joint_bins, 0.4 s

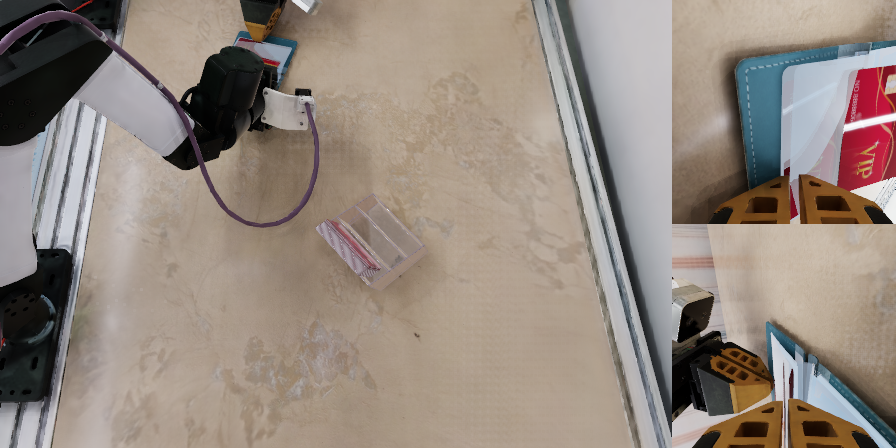R joints 44 117 47 41 -24 76, 299 73 38, 29 84 -45, -14 -43 -89, 0. L joints -3 113 62 -51 41 17, 277 182 18, -19 -65 -74, -22 -71 67, 0. Camera 382 -537 753, 2 44 -90, 100 -3 1

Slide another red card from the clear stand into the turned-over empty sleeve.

128 127 128 127 127 127 37 129 127 127 129 129 127 0
